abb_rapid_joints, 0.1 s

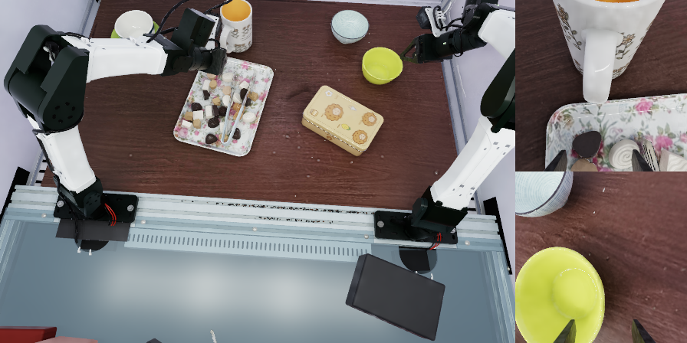R joints -9 118 91 -43 -28 -22, 472 -406 78, 37 40 -84, 34 -90 -28, 44. L joints -35 111 71 -8 -9 -15, 427 137 73, 63 -25 -74, -30 -95 6, 51. Camera -157 -6 780, 34 1 -94, 6 -100 1
T_ROB_R: MoveAbsJ [-9.3,118.4,91.2,-43.3,-28.1,-22.1], vmax, fine, tool0;
T_ROB_R: g_MoveTo 44.3;
T_ROB_L: MoveAbsJ [-34.8,110.9,70.9,-7.9,-8.5,-15.1], vmax, fine, tool0;
T_ROB_L: g_MoveTo 51.2;

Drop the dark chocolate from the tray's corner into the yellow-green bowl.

T_ROB_R: MoveAbsJ [-7.5,120.8,89.3,-37.5,-26.6,-19.2], vmax, fine, tool0;
T_ROB_R: g_MoveTo 43.4;
T_ROB_L: MoveAbsJ [-34.9,114.3,67.3,1.3,-13.2,-13.0], vmax, fine, tool0;
T_ROB_L: g_MoveTo 50.8;
